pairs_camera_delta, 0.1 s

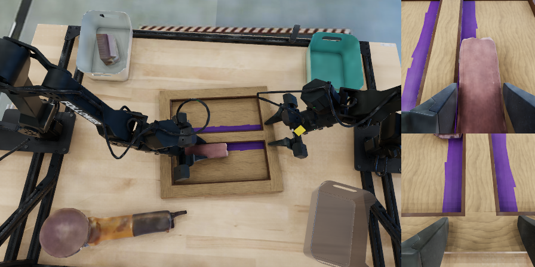R 199 0 817, -72 29 63, -6 -93 36, 57. L 5 45 793, 79 17 59, 6 93 -36, 38. Camera 795, 1 -36 -93

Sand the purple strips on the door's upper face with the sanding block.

R: grip=-1 | L: position x=+17 y=-1 z=+1 rotation rx=-0.2 ry=+0.5 rz=-0.2 grip=-38
